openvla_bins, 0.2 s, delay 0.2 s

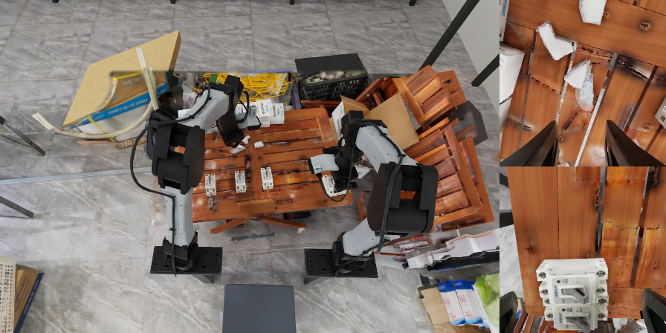R 265 33 900, -13 50 86, -16 -86 48, 97. L -57 -90 959, 9 41 91, 39 82 -41, 37. Camera 883, 0 -46 -89

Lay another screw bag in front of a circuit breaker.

128 128 128 128 128 128 255 128 130 132 129 130 131 98
